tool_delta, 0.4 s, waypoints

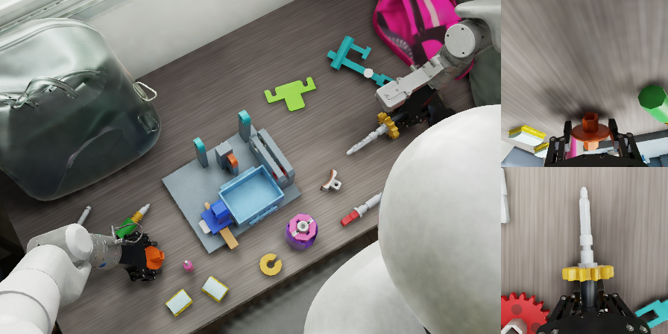R 303 1184 506, -33 92 -23, -56 0 83, 19. L -191 1197 219, 42 90 10, -21 -1 98, 47. Camera 1220, 0 95 32, 100 0 0

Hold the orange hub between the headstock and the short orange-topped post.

R505500490499500501481 L495500489500499499456
